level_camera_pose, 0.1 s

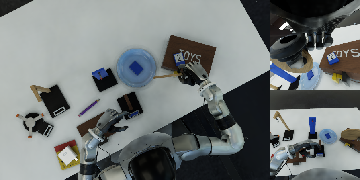R 171 1158 140, -79 61 -3, 10 7 -99, 7, tips -3 -79 132, -4 -100 129, 5 -76 88, 19 -80 86, 30 -85 75. L -29 1172 -43, 91 41 -7, 20 -29 93, 43, tips -5 69 137, -6 125 135, 7 79 84, 22 81 85, 36 82 77. Camera 1339, 0 100 7, 100 0 0
R543790285421561497510507401007t500500500i500500500m500500500r500500500l500500500 L493793239591541493520471593043t500500500i500500500m500500500r500500500l500500500

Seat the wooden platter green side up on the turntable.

R537782287422563503518527405000 L492791240596526493512480597040
